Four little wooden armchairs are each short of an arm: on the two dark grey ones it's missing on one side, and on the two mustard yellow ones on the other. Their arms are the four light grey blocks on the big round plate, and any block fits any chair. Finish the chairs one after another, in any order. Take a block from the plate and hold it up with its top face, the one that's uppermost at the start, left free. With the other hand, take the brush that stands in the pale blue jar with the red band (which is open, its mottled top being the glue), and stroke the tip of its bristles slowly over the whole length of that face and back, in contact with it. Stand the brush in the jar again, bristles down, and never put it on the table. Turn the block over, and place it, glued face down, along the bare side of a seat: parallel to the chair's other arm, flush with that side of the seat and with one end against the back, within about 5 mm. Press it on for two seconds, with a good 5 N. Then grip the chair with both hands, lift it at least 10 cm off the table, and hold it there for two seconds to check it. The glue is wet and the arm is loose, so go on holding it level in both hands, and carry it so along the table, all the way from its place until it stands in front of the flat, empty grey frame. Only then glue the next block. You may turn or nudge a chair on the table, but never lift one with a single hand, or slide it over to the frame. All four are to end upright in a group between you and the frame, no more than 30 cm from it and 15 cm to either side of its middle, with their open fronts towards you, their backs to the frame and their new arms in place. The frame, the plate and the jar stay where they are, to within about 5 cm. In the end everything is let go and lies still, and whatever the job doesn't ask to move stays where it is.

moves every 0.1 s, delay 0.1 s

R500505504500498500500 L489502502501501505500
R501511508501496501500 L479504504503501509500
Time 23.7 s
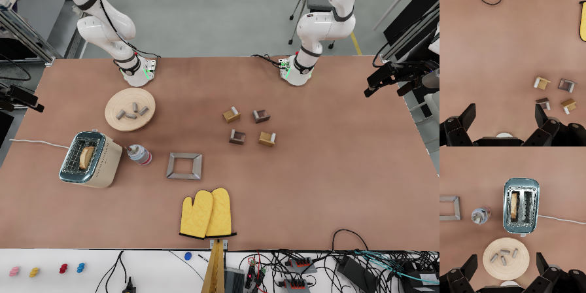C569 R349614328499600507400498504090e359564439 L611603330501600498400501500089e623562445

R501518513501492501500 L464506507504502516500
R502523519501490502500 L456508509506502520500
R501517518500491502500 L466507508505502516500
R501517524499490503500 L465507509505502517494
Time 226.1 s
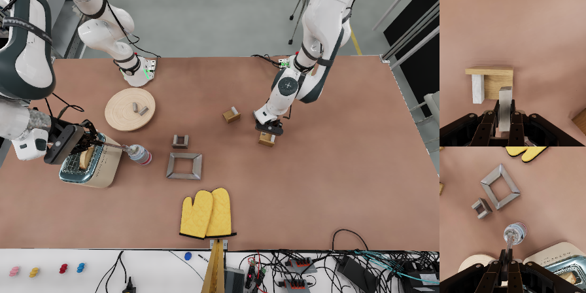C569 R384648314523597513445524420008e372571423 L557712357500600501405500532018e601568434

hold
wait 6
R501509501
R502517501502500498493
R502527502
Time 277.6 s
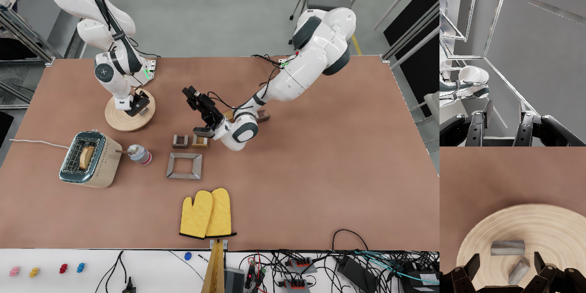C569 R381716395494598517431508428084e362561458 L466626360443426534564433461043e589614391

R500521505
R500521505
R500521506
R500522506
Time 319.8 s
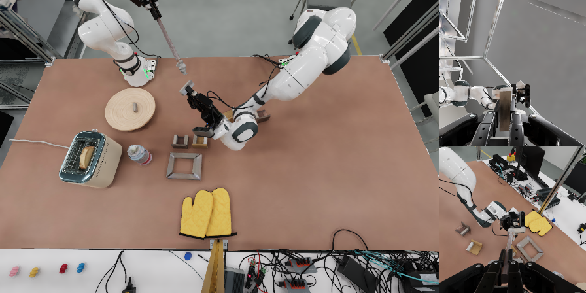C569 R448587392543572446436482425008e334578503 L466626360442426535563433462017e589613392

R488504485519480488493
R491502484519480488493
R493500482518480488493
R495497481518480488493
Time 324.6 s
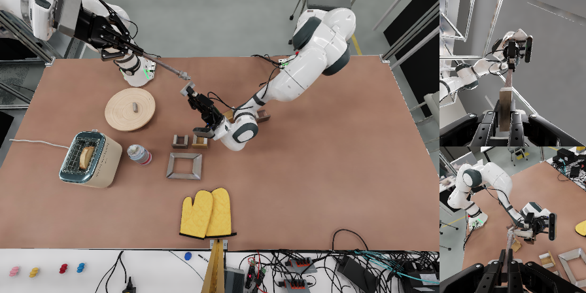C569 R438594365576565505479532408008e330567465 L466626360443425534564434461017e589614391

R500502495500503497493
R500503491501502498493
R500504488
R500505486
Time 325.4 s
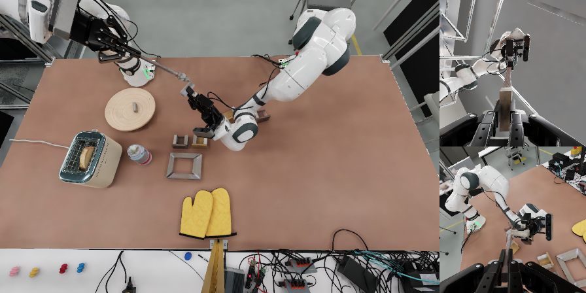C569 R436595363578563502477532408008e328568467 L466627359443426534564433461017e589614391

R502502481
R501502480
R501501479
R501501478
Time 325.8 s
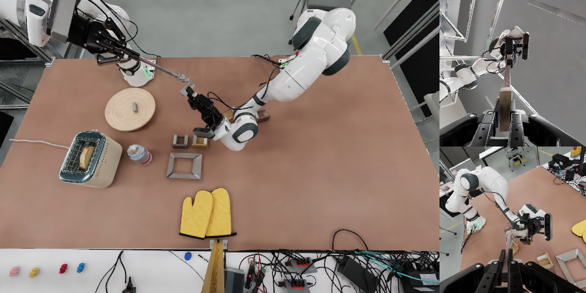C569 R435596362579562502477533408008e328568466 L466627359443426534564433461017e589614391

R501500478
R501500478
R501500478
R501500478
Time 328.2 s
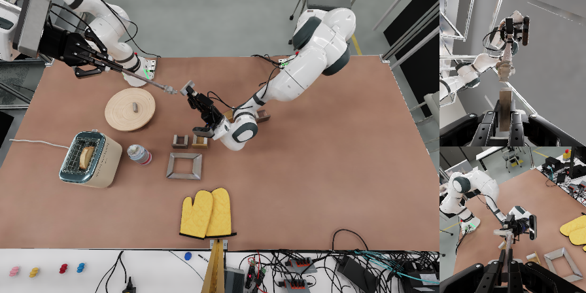C569 R426593349578562500476531408008e332566461 L466626360443425534564434461017e589614391

R498484525487513509493 L500502499
R500486536485516510493
R501487542484517510493
R503493541483518509493
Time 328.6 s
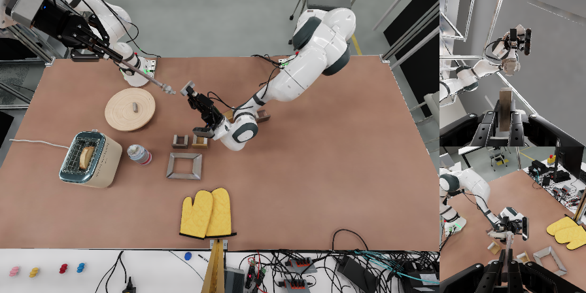C569 R428588354572568484463517409008e331567471 L466626360443425534564434461017e589614391

R504498538483519509493
R506503533483519509493
R508505530483519510493
R510506528482519510493
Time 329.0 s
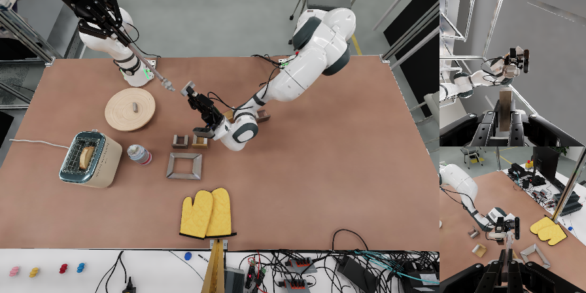C569 R433586365560570461447498415008e331572489 L466626359443425534564434461017e589614391

R511505526482519510493
R512506525482519510493
R512506523482519509493
R505503515486515506493
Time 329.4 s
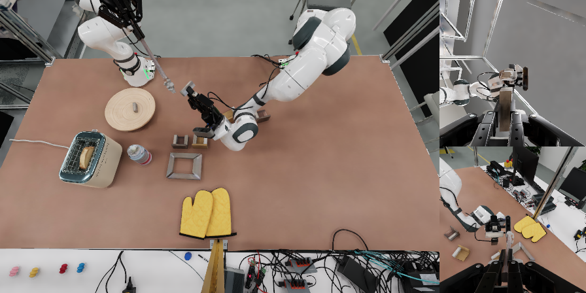C569 R440590374544567441435478427008e338576502 L466626359443425534564434461017e589614391

R504501513487512505493
R502498510489510504493
R504496510490509503493
R503495509491508502493
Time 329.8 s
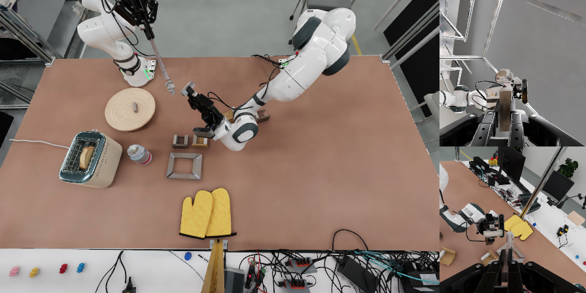C569 R444593379532564430429466438008e345580511 L466626359443425534564434461017e589614391

R502494507493506500493
R500493506495504499493
R499492505496502499493
R500492505496502499493
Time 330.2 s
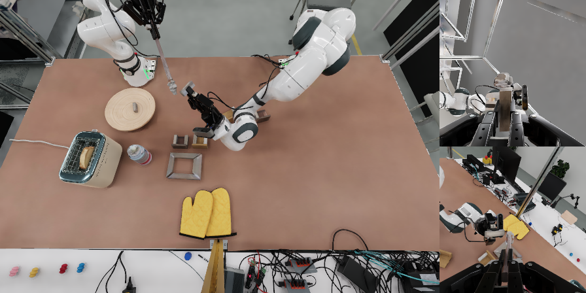C569 R447595381528562426428463442008e349581514 L466626360443425534564433461017e589614391

R501492505496502499493
R502492506496502498493
R501492505496502498493
R498490503496502498493
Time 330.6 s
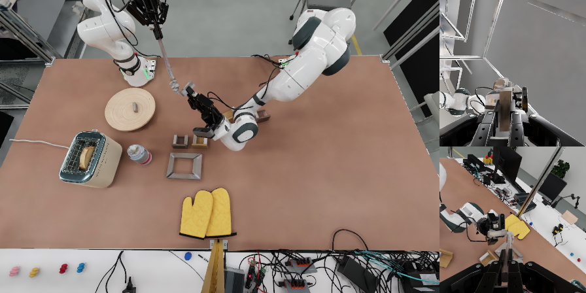C569 R449596383527562426428463442008e349582514 L466626360443425534564433461017e589614391

R497490502496502499493
R497489502496501499493
R497489502496501499493
R496489502497501498493
R496489502497501498493
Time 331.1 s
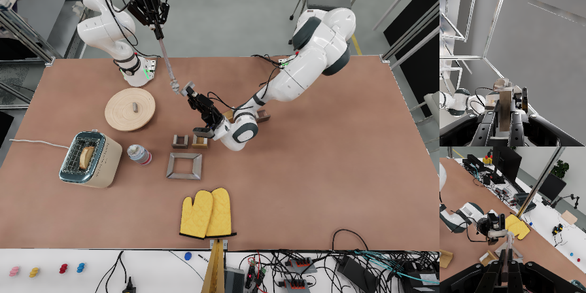C569 R449596383527561426428462442008e349582515 L466626360443425534564433461017e589614391

R496490502497501498493
R497493502
R498496501
R499500501
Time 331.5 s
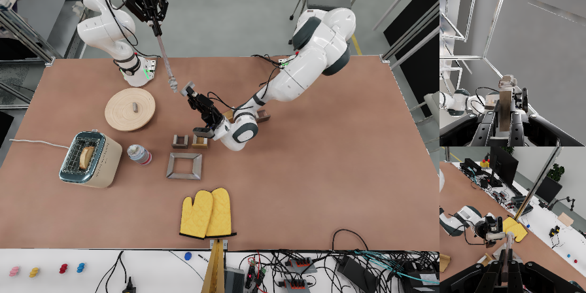C569 R449594383527559423426461445008e349583516 L466626360443425534564433461017e589614391

hold
R501502500
hold
hold
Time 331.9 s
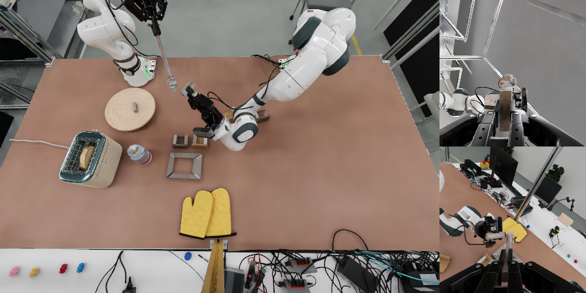C569 R448594383527558424426462444008e348583516 L466626360443425534564433461017e589614391

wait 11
R504503502
R507506504499499499493
R510508506
R511510507
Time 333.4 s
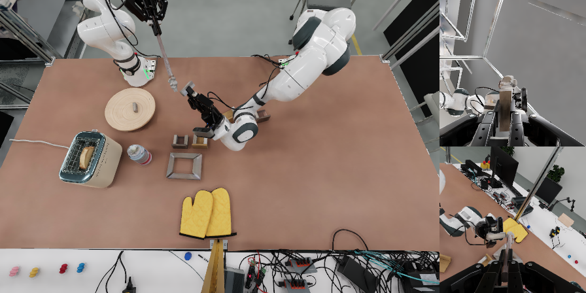C569 R449594384528558423426462444008e348583516 L466626360443425534564433461017e589614391

R510510507
R510508506
R509507506
R510507507
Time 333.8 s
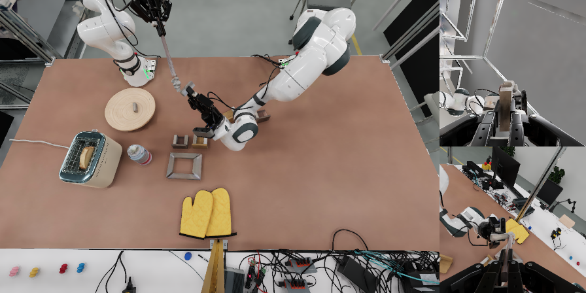C569 R451596385528557423427461444008e348583516 L466627360443426535563433461017e589614391

R511506509
R511505510
R511504511 L500498500
R511503512 L500498500
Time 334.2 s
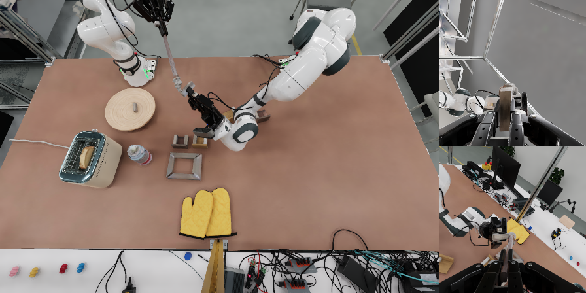C569 R453596386528557423427461444008e348584516 L466627359443426535563433461017e589614391

R511503513 L500498501
R511503514 L500497501
R511503515 L500497501
R511503516 L500497501
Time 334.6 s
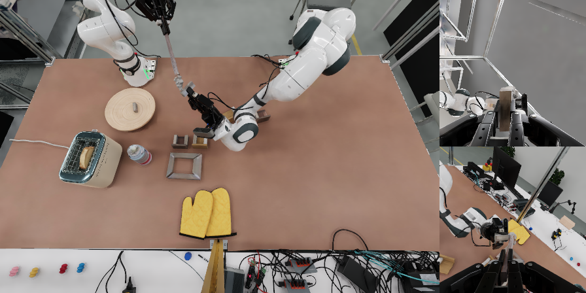C569 R454596388528556422427461445008e349584517 L466627359442426535563433461017e589614391

R511503516 L500497501
R510503516 L500498501
R509504516 L500498500
R509504516 L500498500
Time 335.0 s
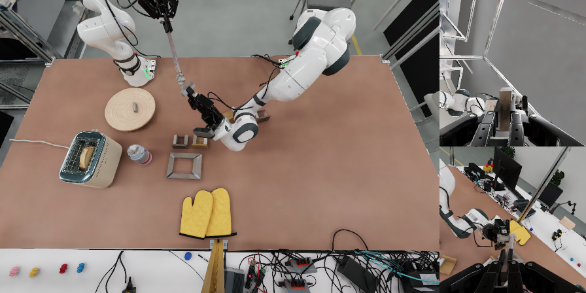C569 R456596390529556422427460445008e349584517 L466627360443426535563433461017e589614391

R509505517
R509505517
R509505517
R509505517
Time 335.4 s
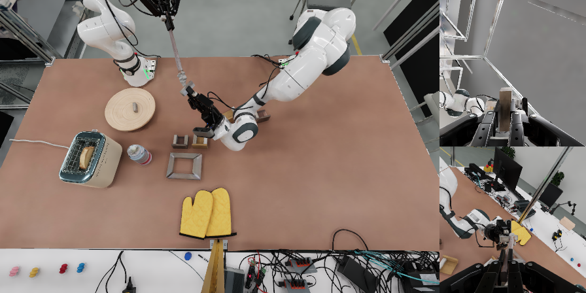C569 R458595392528556422427460445008e349584517 L466627360443426535563433461017e589614391

R508505517
R508505517
R508505517
R507506517
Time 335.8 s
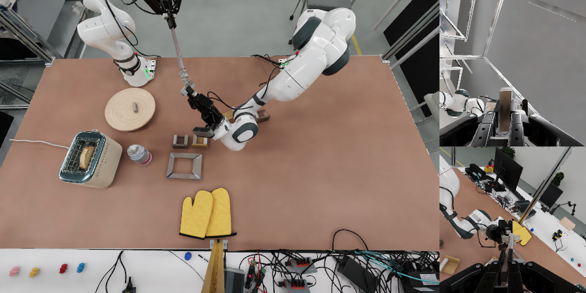C569 R459595393528556422427460445008e349585518 L466626360443426535563433461017e589614391

R507506518
R507505518
R507505519
R507505519503500499493
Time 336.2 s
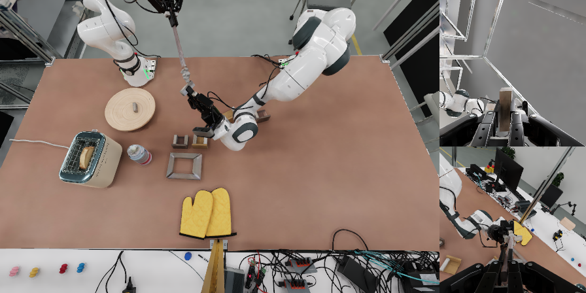C569 R461595395528555422427460445008e349585518 L466626360443426535563433461017e589614391

R505502521503500499493
R502500522503501499493
R500499522503501499493
R497498521 L500501498
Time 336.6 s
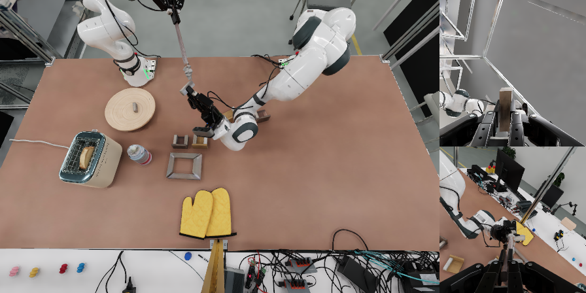C569 R462595398529556422427460445008e349585518 L466626360443426535564433461017e589614392

R494496518 L501503498
R491495516 L501504498
R490494516 L501504499
R490495514 L500504499
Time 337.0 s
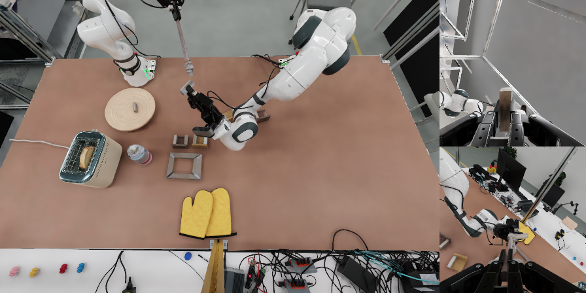C569 R463594402529556422427461444008e347586519 L466625360443425535564433461017e589613392

R492496512 L500504499
R493498510 L500504499
R493499508 L500503499
R494499508 L500502499
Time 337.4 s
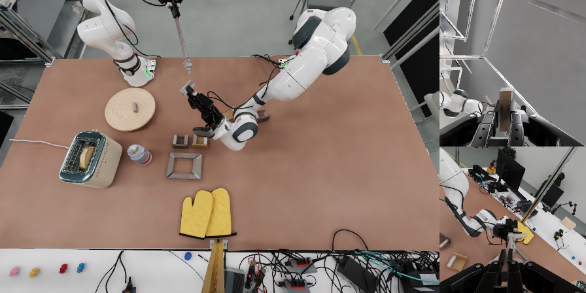C569 R462593403529556422427460445008e347587519 L466626360443426535563433461017e589613392

R494499508
R495498507
R496498505
R497499502
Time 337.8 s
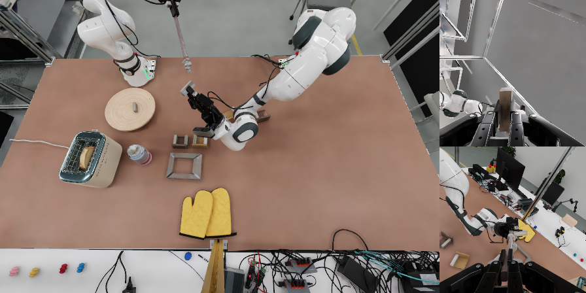C569 R461593405528557423425463445008e346588520 L466626360443426534563433461017e589613392

hold
R500501497
R500502497
R500502496
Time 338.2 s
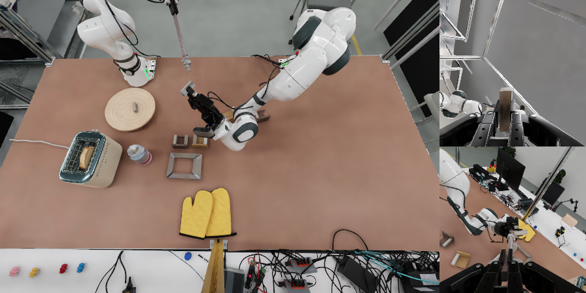C569 R460592406529557423426463445008e346589521 L466626360443426534563433461017e589613392

R500502497
R501501497
R501501498
R502501499
